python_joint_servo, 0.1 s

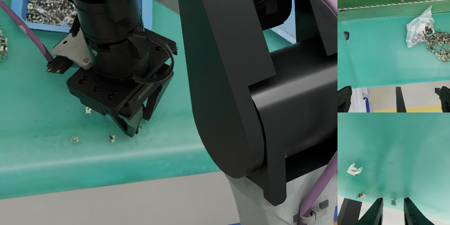R joints 22 129 89 -72 10 -23, 310 -139 16, -29 -30 -91, 72 -69 0, 21. L joints 13 73 90 -78 6 11, 275 277 316, 49 1 -87, 2 -100 -1, 90. Camera 3 3 714, 40 -23 -89, -9 -97 21
right.servo_j([0.376, 2.257, 1.553, -1.258, 0.170, -0.403])
right.gripper.move(0.021)
left.servo_j([0.229, 1.282, 1.579, -1.363, 0.101, 0.188])
left.gripper.move(0.090)

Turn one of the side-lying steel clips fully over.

right.servo_j([0.374, 2.250, 1.557, -1.270, 0.166, -0.399])
right.gripper.move(0.027)
